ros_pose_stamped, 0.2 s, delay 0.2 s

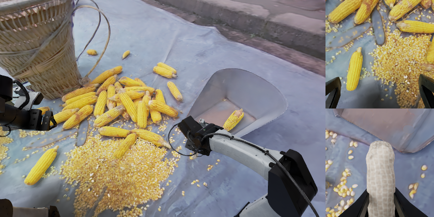R 305 -217 119, 47 -20 -86, -40 -91 -1, 27. L 277 399 305, 47 1 -88, 1 -100 -1, 98. Camera -119 -35 798, 70 -2 -72, -1 -100 2
right_pose: {position: {x: 0.3049, y: -0.2165, z: 0.1190}, orientation: {x: 0.943, y: -0.200, z: 0.260, w: 0.052}}
right_gripper: {position: 0.0265}
left_pose: {position: {x: 0.2766, y: 0.3986, z: 0.3053}, orientation: {x: -0.970, y: -0.002, z: -0.243, w: 0.004}}
left_gripper: {position: 0.0982}

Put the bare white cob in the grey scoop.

right_pose: {position: {x: 0.3665, y: -0.2495, z: 0.1200}, orientation: {x: 0.944, y: -0.210, z: 0.246, w: 0.063}}
right_gripper: {position: 0.0000}
left_pose: {position: {x: 0.2765, y: 0.3986, z: 0.3055}, orientation: {x: -0.970, y: -0.002, z: -0.244, w: 0.004}}
